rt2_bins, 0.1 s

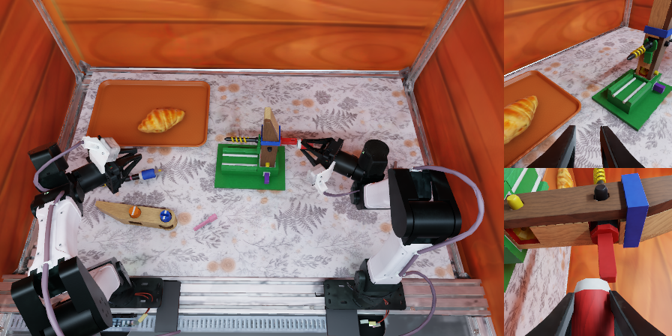R 362 -160 147, 52 85 -10, 13 3 99, 26. L 288 269 211, 65 -72 -25, -74 -67 0, 16. Camera -146 5 957, 48 -2 -88, 0 -100 3

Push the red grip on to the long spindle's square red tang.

0 128 128 128 128 128 128 255 128 128 128 128 128 128 210
